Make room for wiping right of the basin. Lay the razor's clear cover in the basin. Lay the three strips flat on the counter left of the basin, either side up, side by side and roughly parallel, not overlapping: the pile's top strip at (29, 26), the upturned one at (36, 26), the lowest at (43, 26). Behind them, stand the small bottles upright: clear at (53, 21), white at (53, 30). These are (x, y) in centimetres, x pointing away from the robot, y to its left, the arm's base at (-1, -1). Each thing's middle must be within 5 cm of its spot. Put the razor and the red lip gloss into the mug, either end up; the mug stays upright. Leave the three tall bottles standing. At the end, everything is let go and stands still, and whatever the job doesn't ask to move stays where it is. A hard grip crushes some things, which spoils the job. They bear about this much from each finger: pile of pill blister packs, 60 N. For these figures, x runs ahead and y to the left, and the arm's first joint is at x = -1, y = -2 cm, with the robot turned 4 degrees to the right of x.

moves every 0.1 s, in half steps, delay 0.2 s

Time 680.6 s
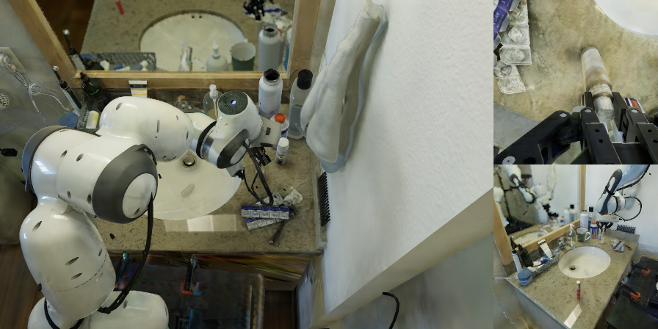C563 R509769396521597512450500587022e439636317

R500480500
R500460500
R500442500
R502430498
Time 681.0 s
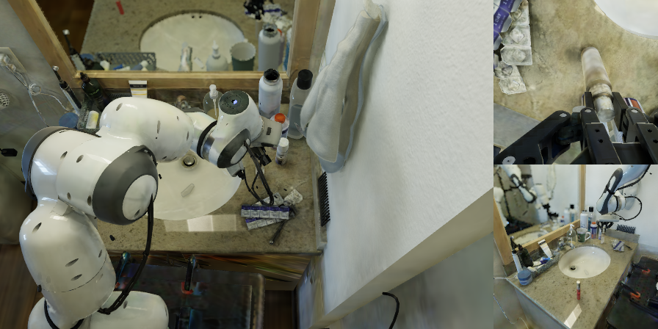C563 R508768396520597512450499587022e439635315

R502446498
R502466498
R503488497497502495490
R505500497495502493490
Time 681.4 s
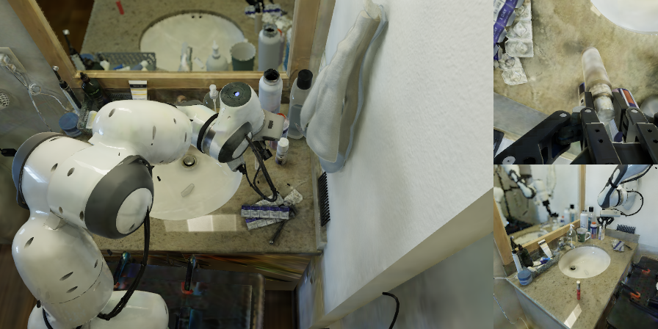C563 R508759396518597514449497586022e438632310

R502506498497504495490
R502506500
R504504501
R508504502
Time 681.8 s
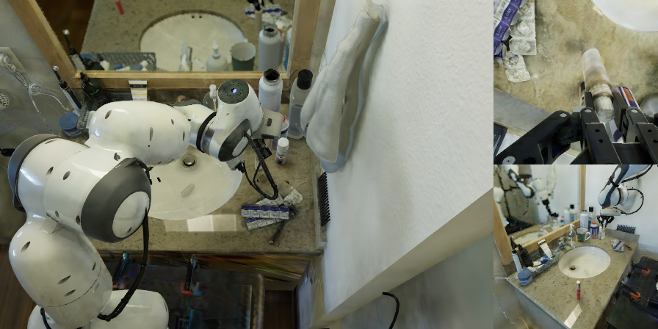C563 R508759396520597512450499586022e438631309

R508504502
R505504503
R505502505
R505500505
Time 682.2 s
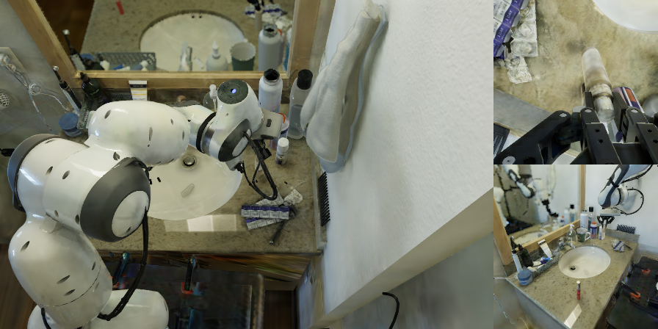C563 R508759395520597512450500587022e438631309

R505498507
R505498507
R505498507
R503498505
R501500504
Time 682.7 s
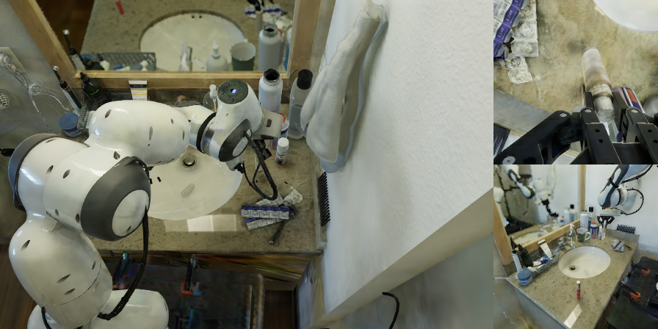C563 R509759396520597512450500587022e438632310

hold
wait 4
R475500503
R450500504
R421502506
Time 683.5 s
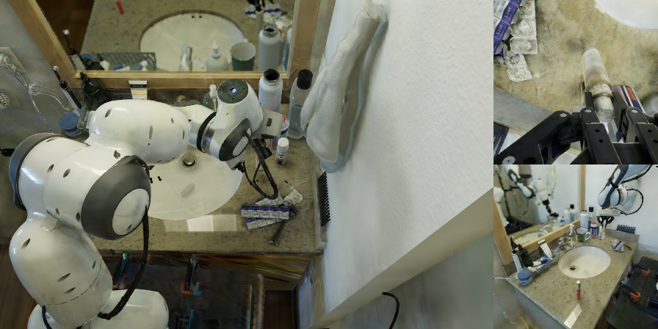C563 R508759396521597512450500587022e437632310

R401502504
R394500498
R393496492
R395492486
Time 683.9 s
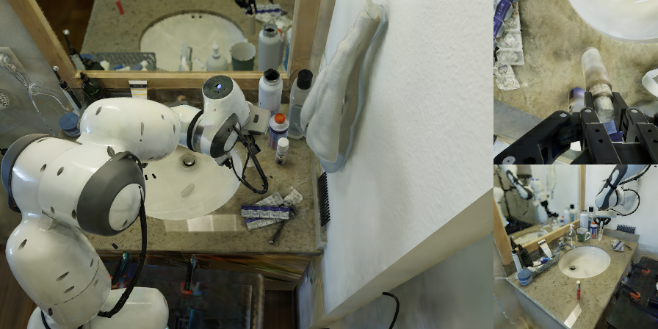C563 R495761400522597511450501587022e434631310

R395490484
R423488479
R420488481
R418490481
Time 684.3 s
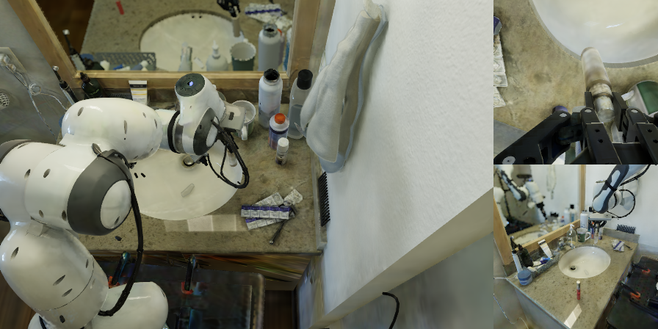C563 R482761402522597511450501587022e430630308

R406490482
R424492482
R420492481
R418492481
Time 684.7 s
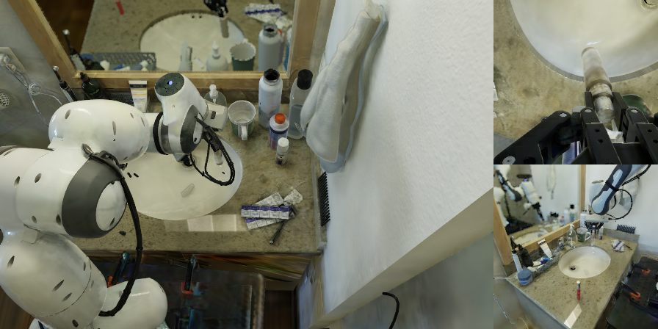C563 R471761403522597513450500587022e428629306

R406492482
R425492480
R419492479
R417492476
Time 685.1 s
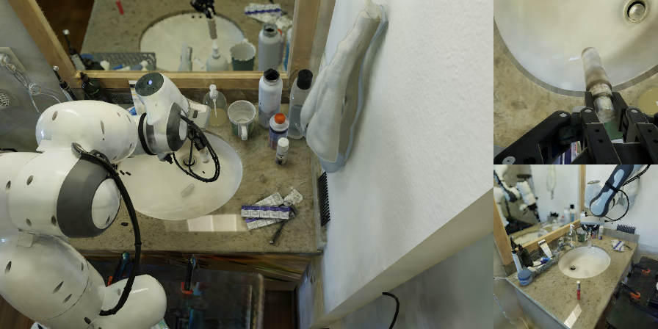C563 R460761404522596514450499587022e426629305

R407492478
R425492476
R423492478
R421492477
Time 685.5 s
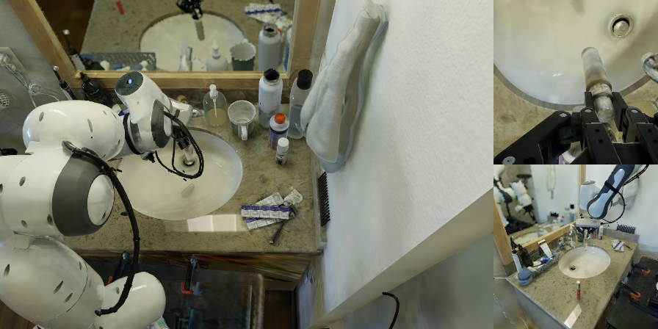C563 R448761405522597514450499587022e424628304

R410492481
R431490479
R428488483
R427486487
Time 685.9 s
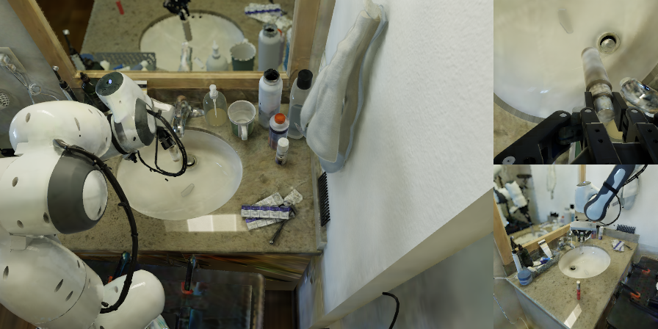C563 R435762405521597514450498587022e421628303

R416486490
R435488490
R432490492
R430492493
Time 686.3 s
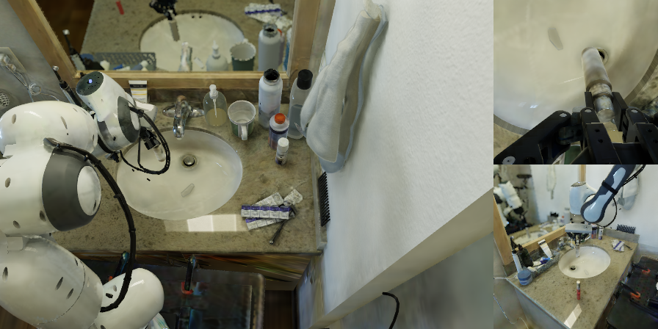C563 R423762406520597514450497586022e418628303

R419494495495502497490
R438496495495500497490
R435500498495500497490
R431502500495502497490
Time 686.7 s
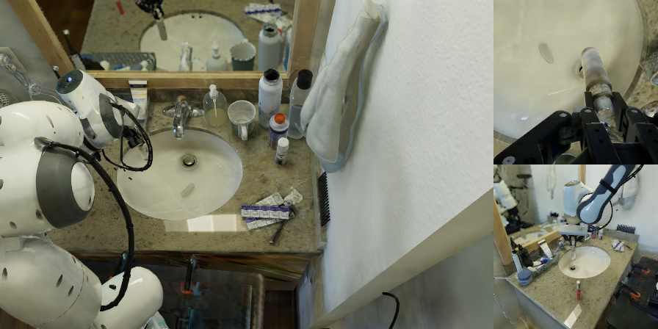C563 R413761406519597514450497586022e416629303

R420502501495502497490
R437502499495502497490
R433504498495502497490
R429504499494502499490
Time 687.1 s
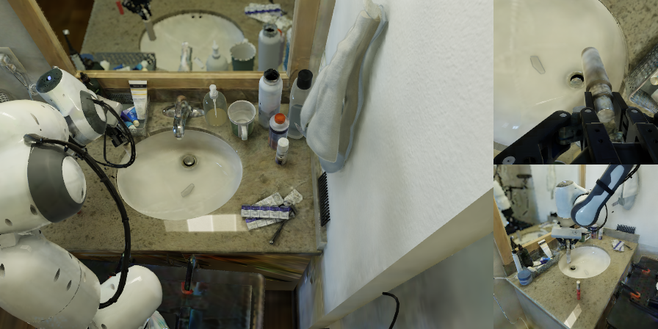C563 R402761407520597515449497586022e412630304

R416502501494504499490
R435502498494504499490
R429502499494504499490
R427504499494504499490
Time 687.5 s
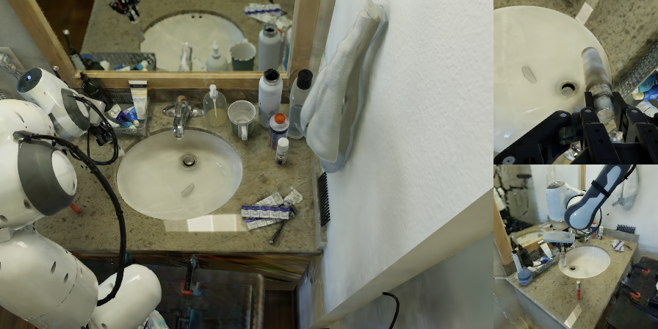C563 R391761408521597515449497586022e408632305

R425504498494504499490
R437504497494504499490
R448512495492502500490
R460518496492502500490
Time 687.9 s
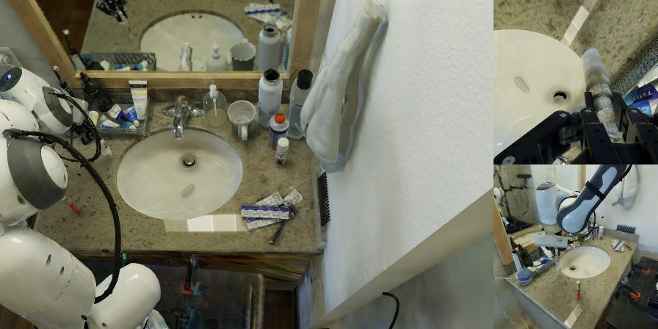C563 R381761409521597515449497586022e404634307

R466520495494504501490
R475518495494504499490
R481520492494504499490
R488518491494502501490
